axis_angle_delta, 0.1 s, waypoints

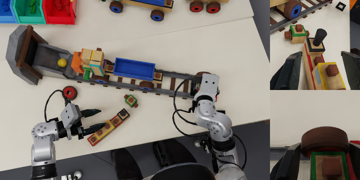R 317 -207 59, 79 -33 -51, -34 -94 8, 51. L 239 153 103, 16 -93 -34, -91 -27 31, 43. Camera 138 62 822, 23 -4 -97, -17 -98 0

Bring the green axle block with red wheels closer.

right position: 0.0 0.2 -0.2; rotation: 0.81 -0.13 0.57 0.3; gripper: 1.0
left position: -0.1 0.0 0.0; rotation: 0.04 -1.00 -0.02 0.3; gripper: 4.3
